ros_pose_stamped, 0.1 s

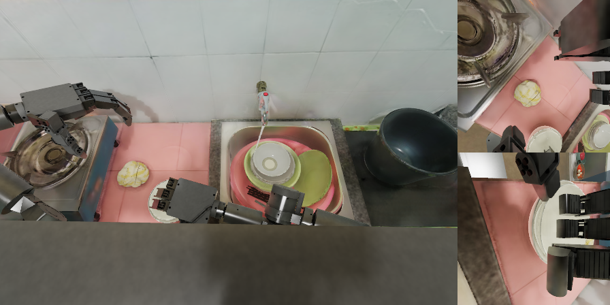R 212 164 65, -2 30 -95, -69 -69 -20, 10, tips -60 -80 124, -60 -94 119, -35 -108 116, -6 -90 64. L 383 372 211, -34 -10 -94, 87 -40 -27, 123, tips -62 50 146, -92 188 127, -71 215 121, -11 105 32. Base. Head 0 60. Camera 61 -2 700, 48 3 -87, 2 -100 -2
right_pose: {position: {x: 0.2125, y: 0.1640, z: 0.0648}, orientation: {x: -0.917, y: 0.368, z: 0.067, w: 0.138}}
right_gripper: {position: 0.0097}
right_thumb: {thumb_x: -0.0602, thumb_y: -0.0801, thumb_z: 0.1239}
right_index: {index_x: -0.0597, index_y: -0.0942, index_z: 0.1186}
right_middle: {middle_x: -0.0350, middle_y: -0.1084, middle_z: 0.1159}
right_ring: {ring_x: -0.0056, ring_y: -0.0902, ring_z: 0.0642}
left_pose: {position: {x: 0.3833, y: 0.3722, z: 0.2111}, orientation: {x: -0.820, y: -0.543, z: 0.172, w: 0.052}}
left_gripper: {position: 0.1233}
left_thumb: {thumb_x: -0.0615, thumb_y: 0.0498, thumb_z: 0.1460}
left_index: {index_x: -0.0925, index_y: 0.1885, index_z: 0.1272}
left_middle: {middle_x: -0.0711, middle_y: 0.2149, middle_z: 0.1213}
left_ring: {ring_x: -0.0111, ring_y: 0.1048, ring_z: 0.0322}
base: {forward: 0.0000, left: 0.0000, turn_left: 0.000}
head: {pan: 0.000, tilt: 1.047}

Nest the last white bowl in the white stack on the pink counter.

right_pose: {position: {x: 0.2124, y: 0.1636, z: 0.0688}, orientation: {x: -0.917, y: 0.368, z: 0.067, w: 0.138}}
right_gripper: {position: 0.0170}
right_thumb: {thumb_x: -0.0599, thumb_y: -0.0781, thumb_z: 0.1260}
right_index: {index_x: -0.0606, index_y: -0.0966, index_z: 0.1212}
right_middle: {middle_x: -0.0362, middle_y: -0.1118, middle_z: 0.1193}
right_ring: {ring_x: -0.0057, ring_y: -0.0901, ring_z: 0.0638}
left_pose: {position: {x: 0.3833, y: 0.3722, z: 0.2112}, orientation: {x: -0.820, y: -0.543, z: 0.171, w: 0.052}}
left_gripper: {position: 0.1239}
left_thumb: {thumb_x: -0.0613, thumb_y: 0.0502, thumb_z: 0.1458}
left_index: {index_x: -0.0926, index_y: 0.1886, index_z: 0.1272}
left_middle: {middle_x: -0.0713, middle_y: 0.2152, middle_z: 0.1211}
left_ring: {ring_x: -0.0111, ring_y: 0.1048, ring_z: 0.0323}
base: {forward: 0.0000, left: 0.0000, turn_left: -0.001}
head: {pan: 0.000, tilt: 1.045}
